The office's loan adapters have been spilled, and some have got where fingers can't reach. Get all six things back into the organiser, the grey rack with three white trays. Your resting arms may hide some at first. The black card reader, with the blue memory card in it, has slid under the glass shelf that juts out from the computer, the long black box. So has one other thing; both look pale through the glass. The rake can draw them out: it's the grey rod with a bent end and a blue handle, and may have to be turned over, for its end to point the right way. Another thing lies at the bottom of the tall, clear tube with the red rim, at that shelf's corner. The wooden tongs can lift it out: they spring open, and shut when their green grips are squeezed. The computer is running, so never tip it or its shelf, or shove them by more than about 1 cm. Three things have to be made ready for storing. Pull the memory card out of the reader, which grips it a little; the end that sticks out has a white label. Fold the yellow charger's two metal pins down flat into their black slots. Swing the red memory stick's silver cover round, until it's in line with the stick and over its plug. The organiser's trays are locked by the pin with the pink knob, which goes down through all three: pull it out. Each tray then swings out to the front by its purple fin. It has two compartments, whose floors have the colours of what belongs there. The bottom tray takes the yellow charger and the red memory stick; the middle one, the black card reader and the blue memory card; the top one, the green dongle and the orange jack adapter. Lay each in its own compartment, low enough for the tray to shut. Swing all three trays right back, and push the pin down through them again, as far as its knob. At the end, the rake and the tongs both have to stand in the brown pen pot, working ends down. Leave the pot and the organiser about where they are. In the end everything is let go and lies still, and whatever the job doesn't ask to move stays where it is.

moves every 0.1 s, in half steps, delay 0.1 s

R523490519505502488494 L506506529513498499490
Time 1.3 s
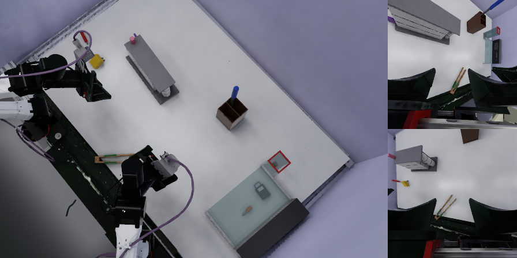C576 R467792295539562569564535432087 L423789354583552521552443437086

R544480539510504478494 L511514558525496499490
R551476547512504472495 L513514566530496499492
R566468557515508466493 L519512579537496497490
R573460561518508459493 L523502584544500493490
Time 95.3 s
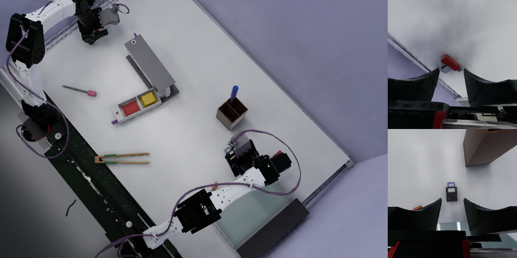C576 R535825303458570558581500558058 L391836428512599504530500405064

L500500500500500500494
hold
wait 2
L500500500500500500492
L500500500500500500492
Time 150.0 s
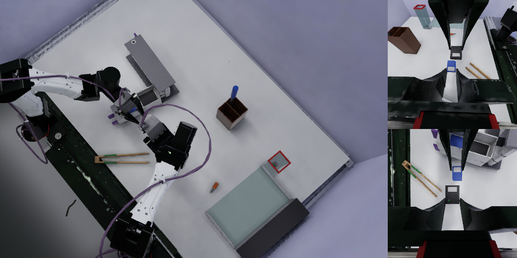C576 R465809313448570549569501572036 L456807328573519434433500426023

L462506506499506503490
L466506501499506503490
L470508497498506504490
L472510496498506504490
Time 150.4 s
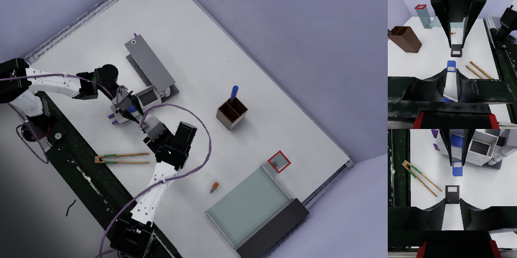C576 R465810313448570549570501572036 L454807329573519434433501426023

L472510496498506504490
L475508496498506504490
L475508496499506503490
L475508496499504503490
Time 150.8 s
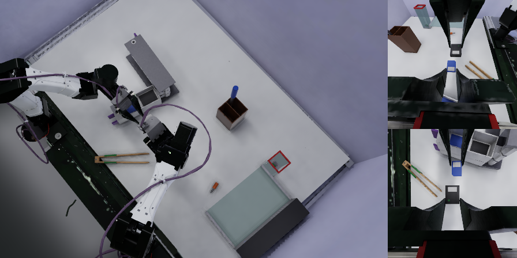C576 R465810313448570549570501572036 L454807329572519434432500426023

L475508496499504503490
L475508496499504503490
L476508498
L476506498
L480504498
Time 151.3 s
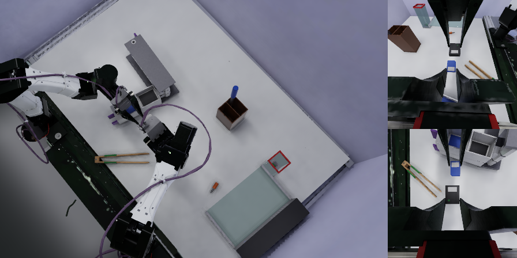C576 R465809313448570550570501572036 L453807329572519434432500426023

L483504498
L483506498
L485504497
L483506498
L485504497
L485506497
L485504497
L483504498
L483504498
L485504497
L485504497
L485506497
L485506497
L480478502499498505490
L478452506500492507490
L478454513501478513490
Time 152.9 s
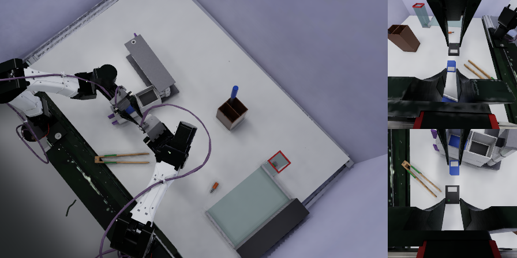C576 R465809313448570550569501572036 L452807329572520433432499426023

L484466523500464516490
L486496531500454523490
L485522537497448530490
L481534534496448533490
